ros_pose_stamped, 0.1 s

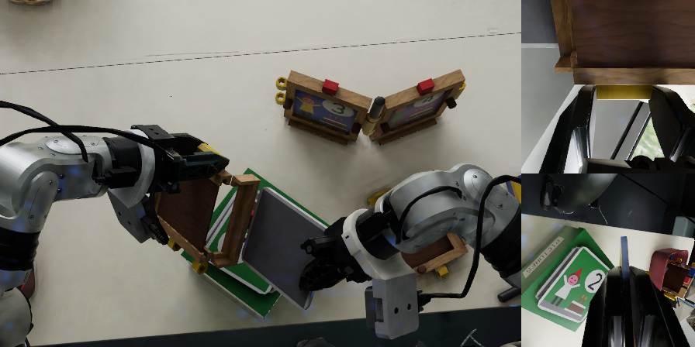R 174 -42 215, -30 58 -76, -20 74 65, 4. L 321 58 220, 23 -75 -62, 64 60 -48, 37. Camera 85 14 946, 28 -2 -96, -6 -100 0
right_pose: {position: {x: 0.1742, y: -0.0419, z: 0.2154}, orientation: {x: 0.146, y: -0.926, z: -0.332, w: 0.108}}
right_gripper: {position: 0.0043}
left_pose: {position: {x: 0.3207, y: 0.0579, z: 0.2196}, orientation: {x: 0.270, y: 0.860, z: -0.358, w: 0.244}}
left_gripper: {position: 0.0370}

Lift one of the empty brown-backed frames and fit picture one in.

right_pose: {position: {x: 0.1709, y: -0.0403, z: 0.2183}, orientation: {x: 0.148, y: -0.928, z: -0.326, w: 0.106}}
right_gripper: {position: 0.0000}
left_pose: {position: {x: 0.3208, y: 0.0580, z: 0.2195}, orientation: {x: 0.270, y: 0.860, z: -0.358, w: 0.244}}
left_gripper: {position: 0.0000}
